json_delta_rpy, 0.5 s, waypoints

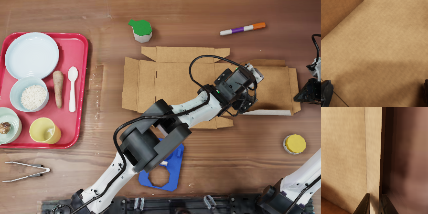R 329 -412 18, 2 46 -89, -5 -88 -46, 10. L 370 -226 16, 41 -54 -74, -80 -60 0, 90. Camera 45 44 905, 29 0 -96, -2 -100 -1

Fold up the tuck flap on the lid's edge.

{"right": {"position": {"x": 2.0, "y": 6.7, "z": 6.1}, "rotation": {"roll": -0.3, "pitch": -0.1, "yaw": 0.2}, "grip": 0.00}, "left": {"position": {"x": -2.8, "y": 5.7, "z": -13.0}, "rotation": {"roll": 1.5, "pitch": 1.1, "yaw": 1.0}, "grip": 0.95}}
